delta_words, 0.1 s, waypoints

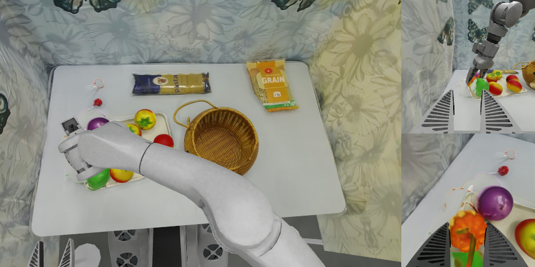R -286 790 232, -30 91 28, 81 8 59, 78. L -299 696 -41, -8 17 98, 100 0 8, 61. Camera 829, 8 93 36, 100 -9 0

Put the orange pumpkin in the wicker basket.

R down 2 away 1 tipaway 0 close 14 L right 0 tipaway 0 close 1
